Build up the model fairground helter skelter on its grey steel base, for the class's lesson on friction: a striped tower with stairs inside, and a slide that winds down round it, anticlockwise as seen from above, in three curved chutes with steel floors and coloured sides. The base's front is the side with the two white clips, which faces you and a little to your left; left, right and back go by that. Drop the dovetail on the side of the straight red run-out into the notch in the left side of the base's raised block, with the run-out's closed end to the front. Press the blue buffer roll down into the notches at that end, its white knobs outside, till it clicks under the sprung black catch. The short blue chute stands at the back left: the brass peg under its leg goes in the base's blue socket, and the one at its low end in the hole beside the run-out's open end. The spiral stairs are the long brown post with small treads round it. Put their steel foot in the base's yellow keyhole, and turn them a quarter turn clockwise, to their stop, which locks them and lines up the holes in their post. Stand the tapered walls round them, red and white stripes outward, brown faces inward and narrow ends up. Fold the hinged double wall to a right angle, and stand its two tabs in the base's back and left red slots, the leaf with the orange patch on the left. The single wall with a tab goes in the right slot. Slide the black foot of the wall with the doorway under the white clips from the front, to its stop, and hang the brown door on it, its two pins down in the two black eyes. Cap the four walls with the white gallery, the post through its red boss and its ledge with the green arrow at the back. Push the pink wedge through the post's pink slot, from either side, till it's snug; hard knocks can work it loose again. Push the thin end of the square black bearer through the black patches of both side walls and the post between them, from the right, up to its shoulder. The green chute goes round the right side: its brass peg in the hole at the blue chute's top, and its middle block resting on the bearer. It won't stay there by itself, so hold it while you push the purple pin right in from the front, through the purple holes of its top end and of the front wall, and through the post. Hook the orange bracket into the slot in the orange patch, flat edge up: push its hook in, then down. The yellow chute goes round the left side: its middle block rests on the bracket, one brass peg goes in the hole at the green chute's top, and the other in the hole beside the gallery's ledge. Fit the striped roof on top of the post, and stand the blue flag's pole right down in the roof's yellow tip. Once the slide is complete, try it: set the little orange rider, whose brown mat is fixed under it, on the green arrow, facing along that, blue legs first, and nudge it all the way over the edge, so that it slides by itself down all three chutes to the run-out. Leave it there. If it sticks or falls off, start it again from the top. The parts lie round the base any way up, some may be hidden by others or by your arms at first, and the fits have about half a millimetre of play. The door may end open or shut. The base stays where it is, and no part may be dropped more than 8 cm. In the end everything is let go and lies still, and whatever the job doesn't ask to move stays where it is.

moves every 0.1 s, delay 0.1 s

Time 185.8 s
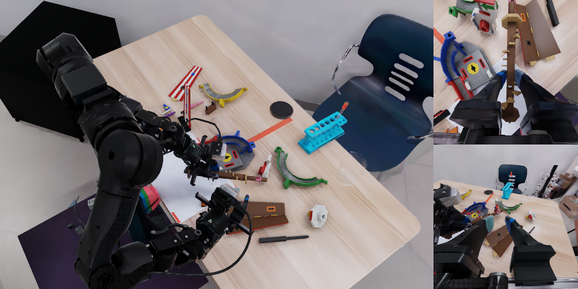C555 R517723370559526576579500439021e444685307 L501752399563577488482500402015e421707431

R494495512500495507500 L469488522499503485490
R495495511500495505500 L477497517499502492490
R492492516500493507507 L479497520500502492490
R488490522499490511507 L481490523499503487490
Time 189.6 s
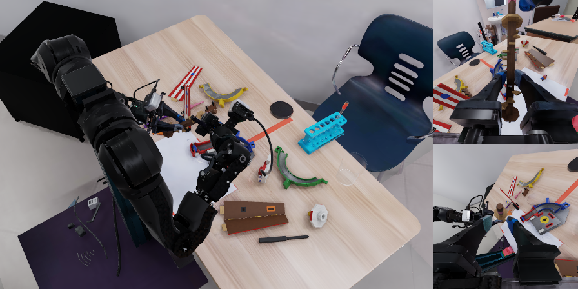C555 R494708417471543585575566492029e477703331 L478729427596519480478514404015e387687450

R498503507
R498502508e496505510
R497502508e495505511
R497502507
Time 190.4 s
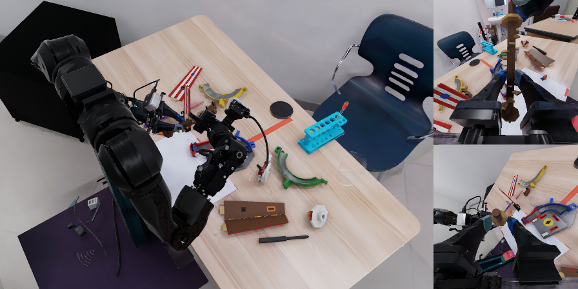C555 R492711422470543585574567492029e475705336 L478729427596519480478514404015e387687450

R499500504
R499500503500500501471
R499499502500500501471
R500499501501500500484
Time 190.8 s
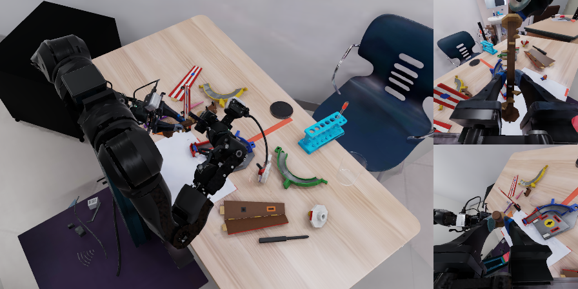C555 R491711423470543585574567493014e476705337 L478729427596519480478514403015e387687450

R501500500500501500488
R501500500500501500488
R501499501500500500488
hold
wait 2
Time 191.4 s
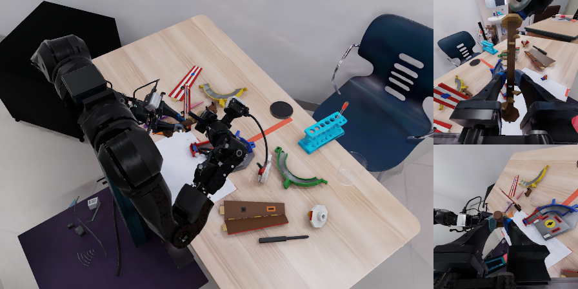C555 R491711423470542585574567493013e476705337 L478729427596519481478514403015e387687450

hold
L500500500499500499514
L500500500500500499514
L500501500500500500511
L499502500
hold
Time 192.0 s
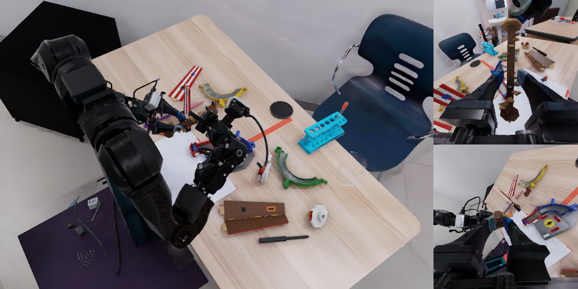C555 R492711423470543585574567492013e476705337 L478728427597517480478514403026e387686450

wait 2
L496500501
L491499502
L481497505501500501500
L474495507
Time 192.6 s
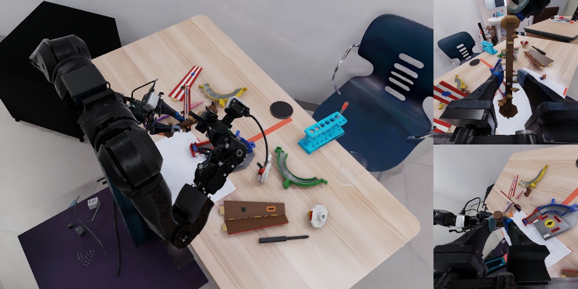C555 R492711423470543585574567492013e476705337 L476728427596518480478513403026e385685451

R503496498499498496490 L469496508
R507491496499495493490 L468497507502501501500
R510490496499493489490 L467497513505502500500
R512492497498492488490 L467498520508503499500
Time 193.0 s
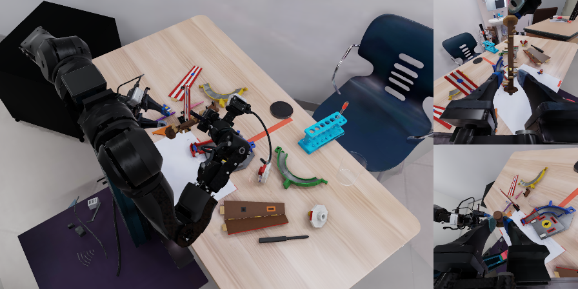C555 R493709422469545584578563495013e479704337 L465726430596517480477515404026e382677453

R511495497498493489490 L471500521509502500500
R511499500498493490490 L485505527507500500500
R510502501497493489490 L497507533505500499500
R509503502497493490490e518489500 L504507535504499498500
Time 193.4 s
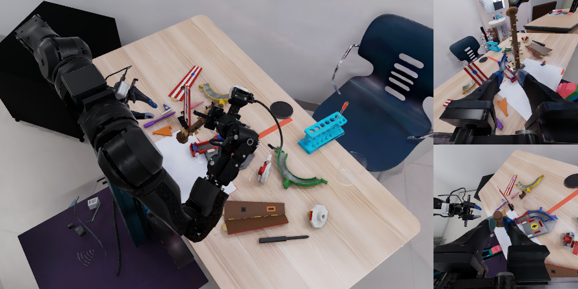C555 R497707422468551580587550503013e485702339 L456727438596518479475524406026e381671455

R509504503498493489490e519488499 L514512530499498498500
R510506505498492487490 L521519523493497499500
R508505505498494490490 L522516517493497499500
R507505505498495491490 L524517505495497499500
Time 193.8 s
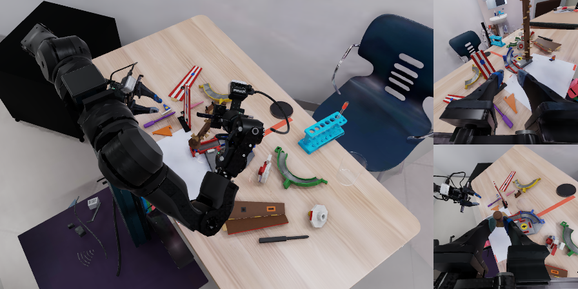C555 R500708423468559575593535512013e492698340 L460733448596519480477519405026e383677454

R506506505498493489490e513490503 L524522495496498500500
R505505506498493489490e515488502 L524524489496498500500
R509506504498493488490 L526521487499497499500
R510508503498493487490 L526517488501496499500
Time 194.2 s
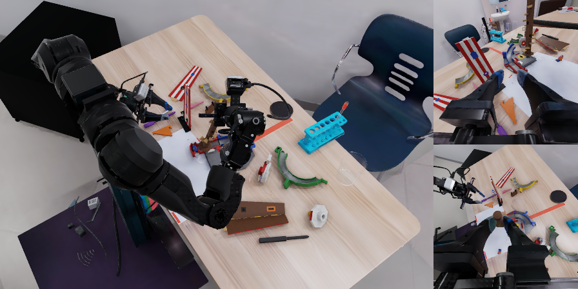C555 R502710426470565570595522521013e496695342 L467743447596520483480514403026e387687450

R508507503499495490490 L522512489501497498500
R505505503500495492490e509491499 L520508492502497498500e510517487
R504505503500495493490e510489497 L518507494503497499500
R506506500499496493490 L515503496502497498500
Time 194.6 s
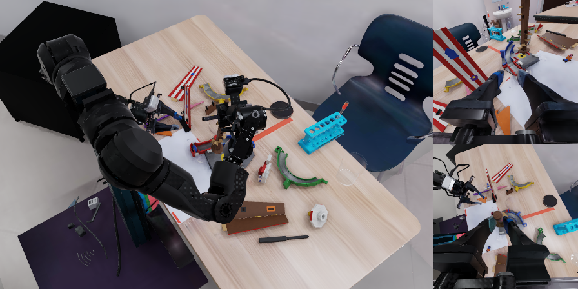C555 R504712427474569567595508529013e498692343 L474748443597520487483517403026e392694446

R507507499499498494490 L512504496501498499500
R504508499500498496490 L511503498502498499500
R503508499500498497490 L511501498
R502509499e505493495 L507500498
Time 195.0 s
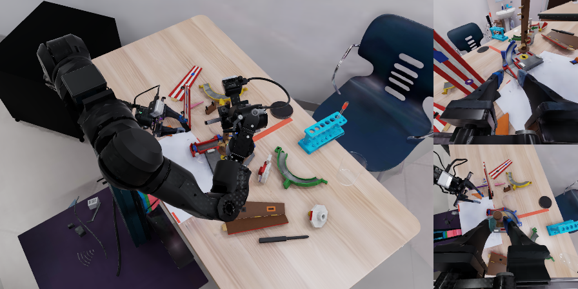C555 R507714427476571566594501533013e500691343 L478750442598520490486519403026e394697443

R500510500e506491494 L504499499
R502510498 L502499500
R502506499 L502499500
R502504499 L502499500
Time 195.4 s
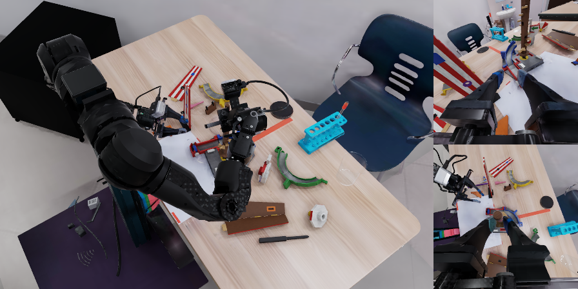C555 R506717427476571566594500534013e501689342 L479750441598520491487519403026e394698443

R502503499e502496498 L502499500
R501502499e503496498 L502499500
R502501499
hold
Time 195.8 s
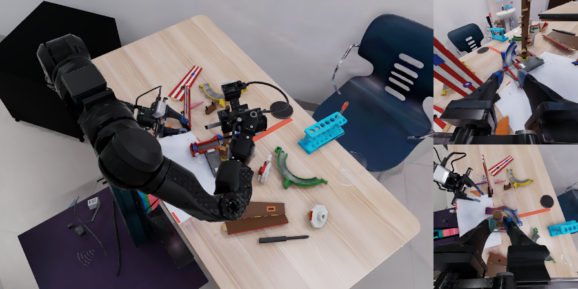C555 R506718427476572566594500534013e502688341 L479750441598519490487520403026e395698443

hold
hold
R501501500
hold
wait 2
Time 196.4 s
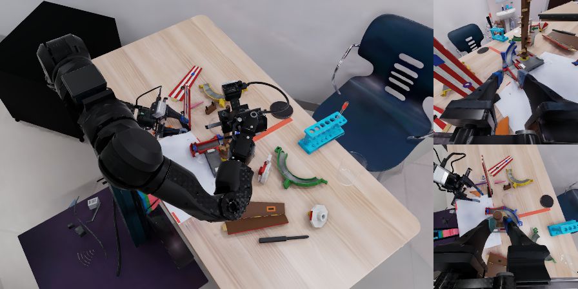C555 R507718427476571566594501533013e502688341 L479750441598519490487520403026e395698443

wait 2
R500501500
R500503500
R500504500
R499505500e504494497
R499504500e505492497
R500500500500500500490
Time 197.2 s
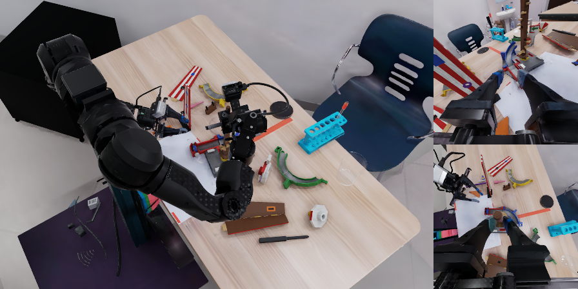C555 R507719427476571566594500533013e502687341 L479750441598519490487520403026e395698443

hold
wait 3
R500499499
R499498498499500500490
R499498498
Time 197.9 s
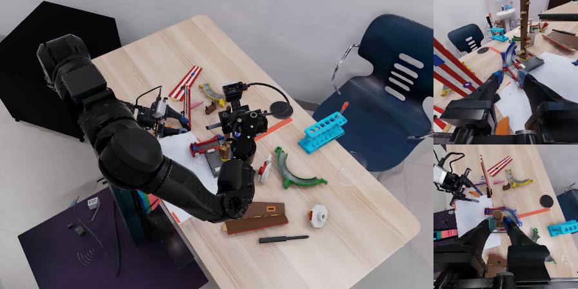C555 R507719427476571567594500533013e503686340 L479750441598519490487520403026e395698443

R498498500
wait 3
R500501500
R500503500
R501505500
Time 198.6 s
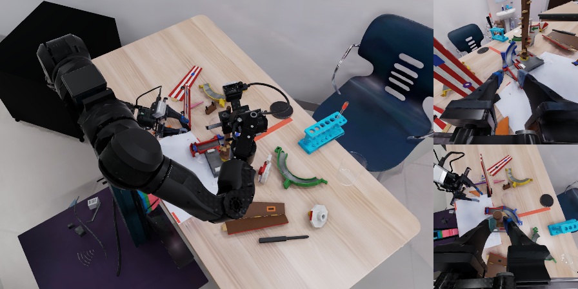C555 R507719427477572566594501533013e503686340 L479750441598519490487520403026e395698443

R500504500
R499506500e504494499
R498508501e504493499
R500508500
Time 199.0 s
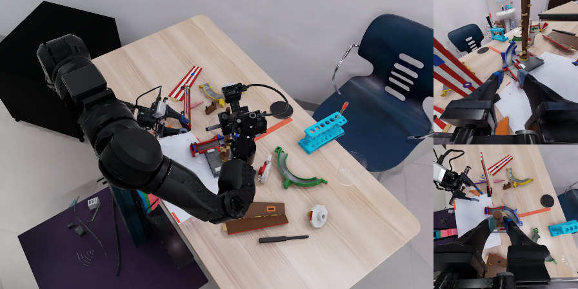C555 R507720427477571566594500533013e504685340 L479750441598519490487520403026e395698443

R500506500
R500505500
R499503500
R500502500e504493499
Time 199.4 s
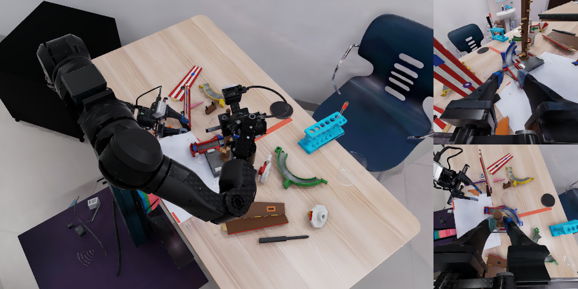C555 R507722427477571566594500533013e504684340 L479750441598519490487520403026e395698443

Re504493500
hold
hold
hold
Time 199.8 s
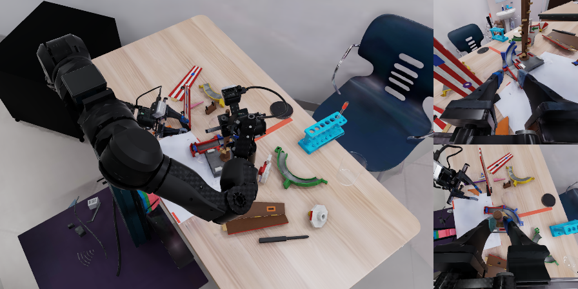C555 R507722427477571566594500533013e505683340 L479750441598519490487520403026e395698443

hold
hold
R500500500500503500490
R499500500500506500490
R500500499500510499490
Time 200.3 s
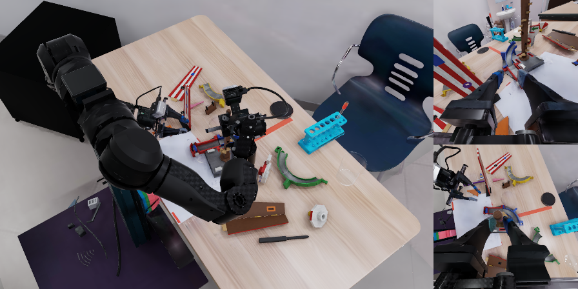C555 R507723427478571567595501530013e505683339 L479750441598519490487520403026e395698443

R499499500500512499490
R499499499500515500490
R499499499500516500490
R499499499500516499490
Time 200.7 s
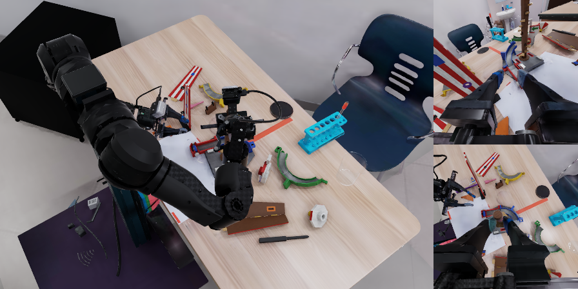C555 R508723427492571569599501511013e503685337 L479750441598519490487520403026e395698443

R499499499500517499490
R499499499500517500490
R499499499500517499490
R499500499500517499490
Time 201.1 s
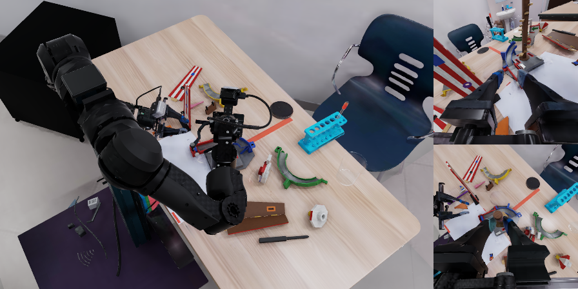C555 R508723427510572569599501485013e501687336 L479750441598519490487520403026e395698443

R499500500500516499490
R500499500500516499490
R500499500500517499490
R500499500500517499490
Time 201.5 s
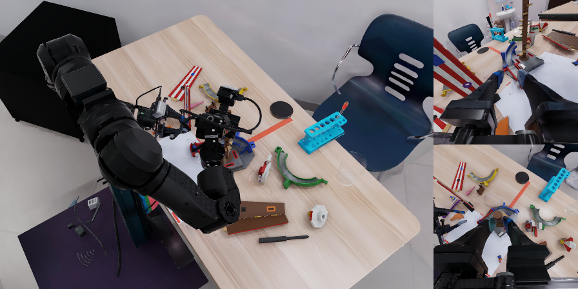C555 R508723427526572565592501462013e499691339 L479750441598519490487520403026e395698443

R500499500500516499490e486516513
R500499500500513499490e484517511
R500499500501512501490
R500499500501506501490
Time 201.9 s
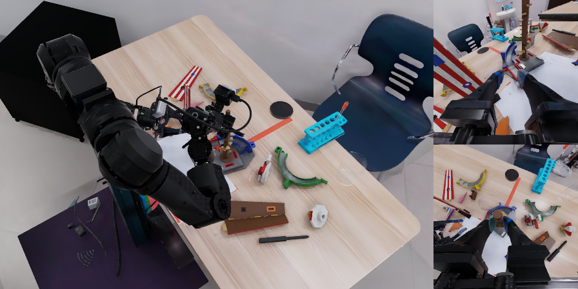C555 R508723426540571558583499444013e495696343 L479750441598519490487520403026e395698443

hold
hold
hold
R500499501500500500514
R500499501500500500514
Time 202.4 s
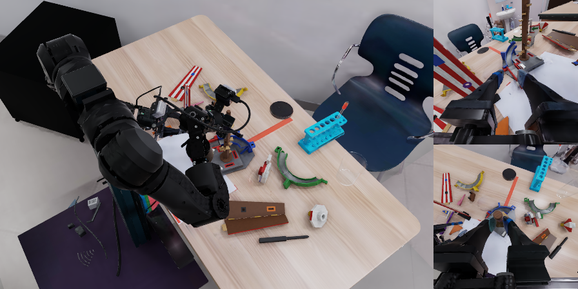C555 R509723426541572556581500441013e494696344 L479750441598519490487520403026e395698443

R499499501500500500512
hold
hold
hold
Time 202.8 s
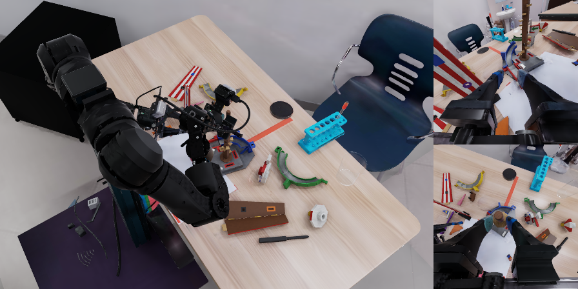C555 R508723426541572556581500441025e494696344 L479750441598519490487520403026e395698443

hold
R500501500500496500500
R500501500500492500500
R502500499500487499500
R503500498500484499500e496501487
R503500498500483499500e497500487
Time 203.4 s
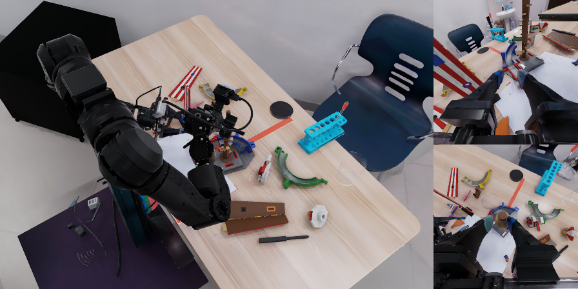C555 R507722427532572562589500454025e495695341 L479750441598519490487520403026e395698443

R503502498500483500500
R503502497500482500500
R505501498500482500500
R505499499500483499500
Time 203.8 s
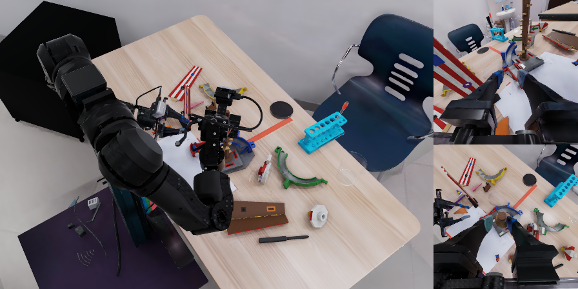C555 R506723427513572569598501480026e495694337 L479750441598519490487520403026e395698443

R505499499500484499500
R505500499500487499500
R506500499500490499500
R504500499500493500500
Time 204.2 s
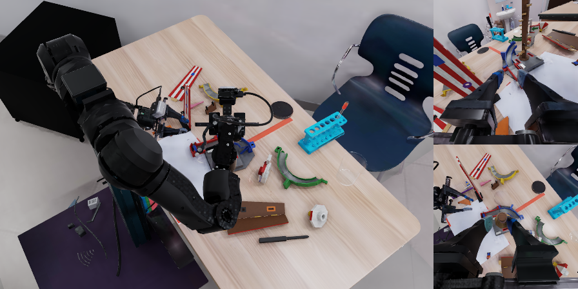C555 R506723427498571570600500502026e498691337 L479750441598519490487520403026e395698443

R503500499500495500500
R502501499500497500474
R502501499500499500474
R502501499500500500487
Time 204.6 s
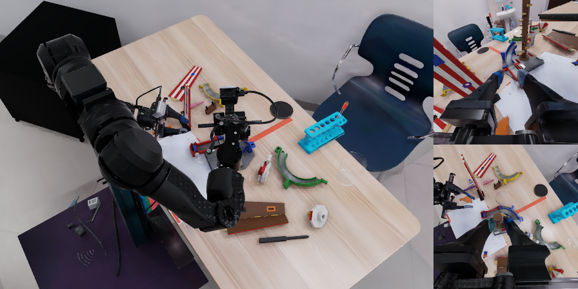C555 R507723427494571570600500509013e499690337 L479750441598519490487520403026e395698443

R501501499500500500489
R501501499500500500488
R501501499500500500488
hold
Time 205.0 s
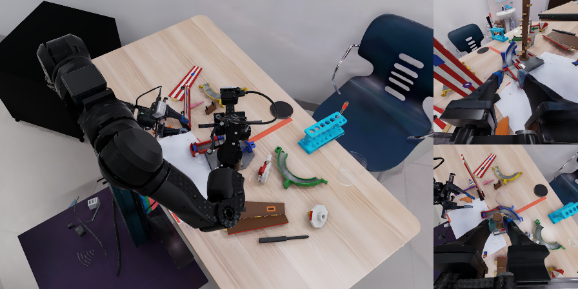C555 R507723427494571570600500509012e499690337 L479750441598519490487520403026e395698443

hold
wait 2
R500500500500503500490
R500500500500506500490
R500499500500511499490
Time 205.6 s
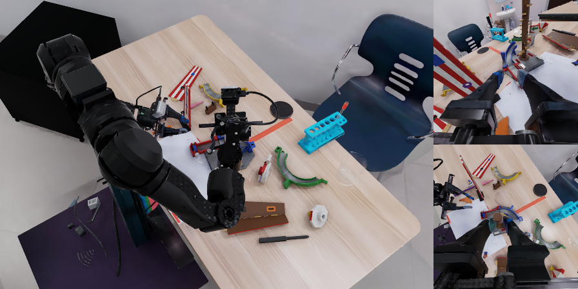C555 R507723427495571570600501506012e499690337 L479750441598519490487520403026e395698443

R500499500500513499490
R500500500500514499490
R500500500499515500490
R500500500499516500490
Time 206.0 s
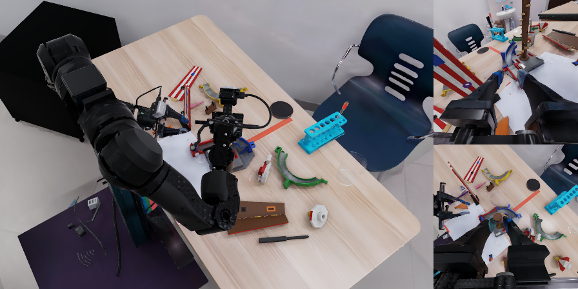C555 R508723427509571570599500487013e497692337 L479750441598519490487520403026e395698443

R500500499500515500490
R499499500500515499490
R499499500500516499490
R500499500500515500490
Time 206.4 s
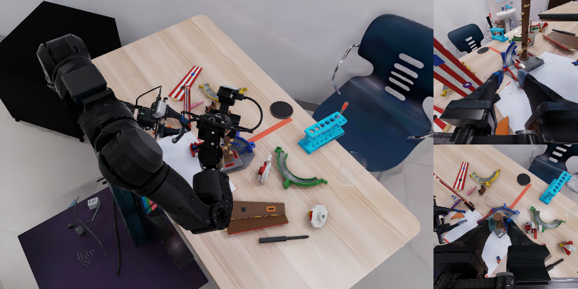C555 R508723427524571566594500465013e494695339 L479750441598519490487520403026e395698443

R500499500500514500490
R499499500500511500490e487512510
R499499500500509500490e484513509
R500500499500508501490
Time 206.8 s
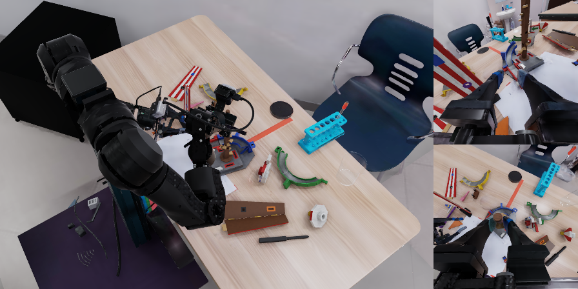C555 R508723427536571561587499450013e491698342 L479750441598519490487520403026e395698443

R500500499500507501490
R500500499501504501490
Re492505502
Re493505502
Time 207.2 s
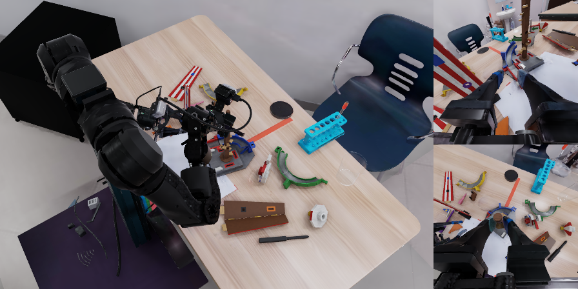C555 R509723427539571558583499445013e489700344 L479750441598519490487520403026e395698443

hold
hold
hold
R500500500500501500514
R500500500499501500510
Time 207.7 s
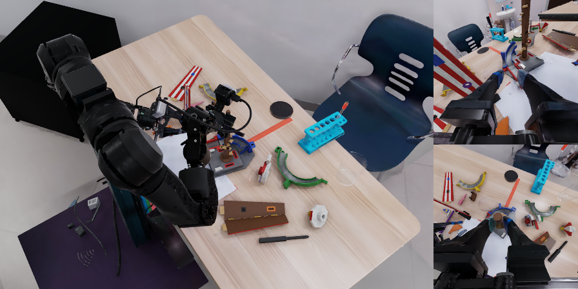C555 R509723427540571558583499444013e487701344 L479750441598519490487520403026e395698443

R499500500500500500507
R499498502
R500499501
R501498501
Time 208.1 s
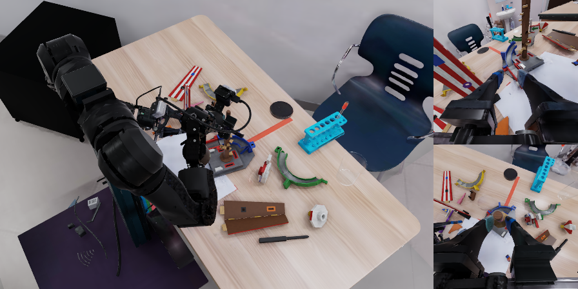C555 R508723426540572557582500443022e487702344 L479750441598519490487520403026e395698443

R499496499
R497494497500498499500
R494489492
R493486487e491504494
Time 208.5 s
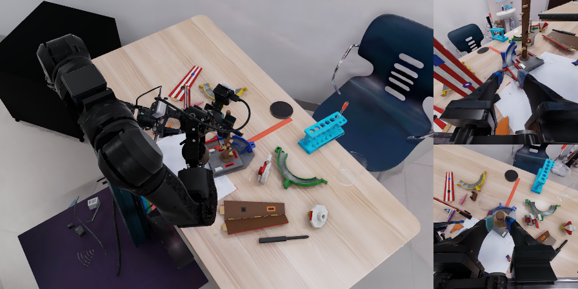C555 R508722426539571558583500444022e487702344 L479750441598519490487520403026e395698443

R493486483499501501500e488506493
R491489481499502504500
R497502476496505507500
R506514470493509509500
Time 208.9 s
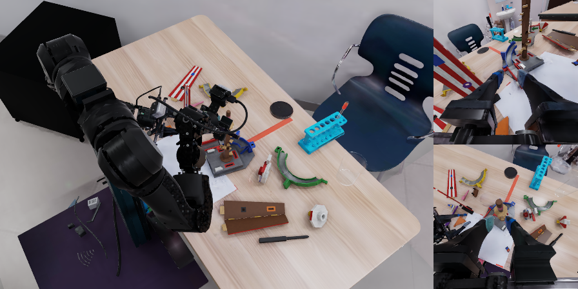C555 R505717420538573556582501443022e484703341 L479750441598519490487520403026e395698443

R506514478495507506500e490503491
R507515480495506506500e488504491
R507521476494508509500
R507517479495507507500
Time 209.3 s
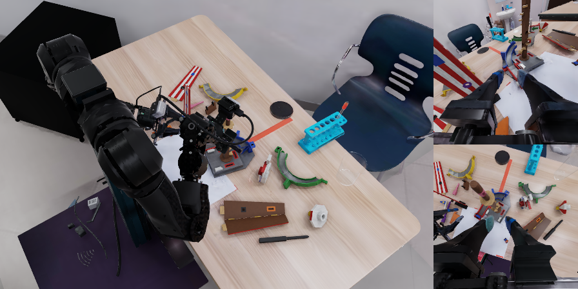C555 R508722411536580548576505435022e481703336 L479750441598519490487520403026e395698443

R509519478495508506540
R512522476495510507540
R511519479495509506540
R512519479495509505534e492502496
